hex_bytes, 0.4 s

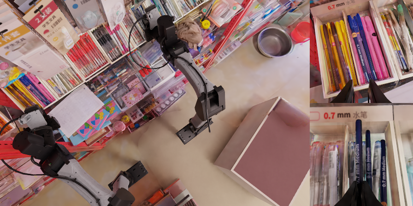R -47 723 543, -57 29 76, 80 1 60, 7. L -450 702 123, -49 36 80, 87 19 45, 18. Camera 802, 0 98 22, 100 0 0

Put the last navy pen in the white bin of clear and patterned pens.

78C7FC8438037DF805FFF800800800800800800D29
